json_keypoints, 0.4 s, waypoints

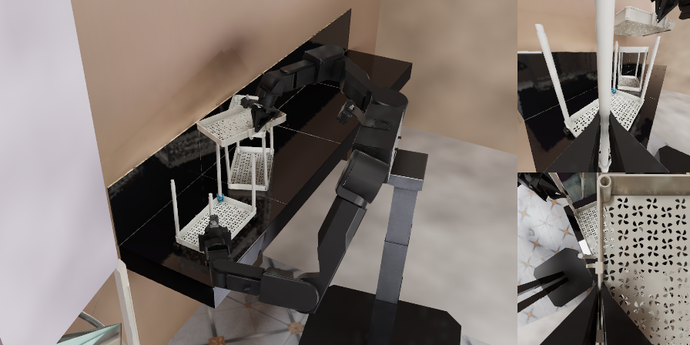R 537 -117 357, 22 35 -91, 84 -55 -1, 4. L 579 208 170, 48 -88 0, -88 -48 0, 10. Base. Camera -37 1552 1380, 27 -78 -56, -95 -32 0
{"right": {"points": [510.2, -159.2, 466.0, 526.7, -110.4, 357.0, 546.6, -123.5, 356.8]}, "left": {"points": [520.9, 313.0, 169.9, 565.5, 200.6, 169.8, 591.5, 214.8, 169.8]}, "base": [0.0, 0.0, 0.000]}

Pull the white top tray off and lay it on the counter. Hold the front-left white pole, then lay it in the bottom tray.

{"right": {"points": [497.7, -301.2, 464.5, 529.4, -260.9, 355.5, 541.8, -276.6, 355.2]}, "left": {"points": [520.8, 312.8, 170.0, 569.6, 202.7, 169.8, 587.2, 212.3, 169.9]}}
